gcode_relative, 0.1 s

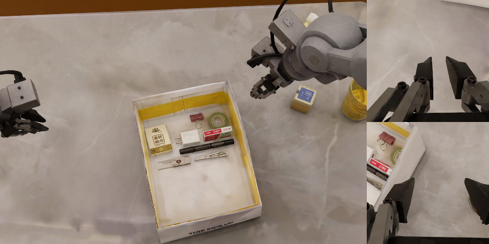R 584 -138 153, 24 20 -95, 63 -77 -1, 61. L 489 331 214, 15 -39 -91, -94 -33 -1, 20. Camera 106 65 1064, 40 -2 -92, -5 -100 0

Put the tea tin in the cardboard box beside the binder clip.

T1 G91 G1 X2.9 Y-16.2 Z-1.4 A-0.2 B-0.1 C2.9 S62.0
T2 G91 G1 X0.0 Y0.0 Z0.0 A0.0 B0.0 C0.0 S19.2
